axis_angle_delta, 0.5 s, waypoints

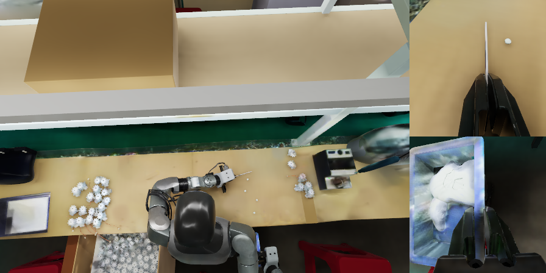R -92 -263 -49, 51 29 -81, 10 -95 -28, 8. L 240 -147 10, 26 -79 -55, -95 -31 0, 2. Camera 44 -20 1141, 33 2 -94, 3 -100 -1

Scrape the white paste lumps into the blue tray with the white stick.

right position: 0.6 0.0 0.0; gripper: 0.0
left position: -0.6 -0.1 0.0; rotation: 0.86 0.42 -0.31 1.9; gripper: 0.0
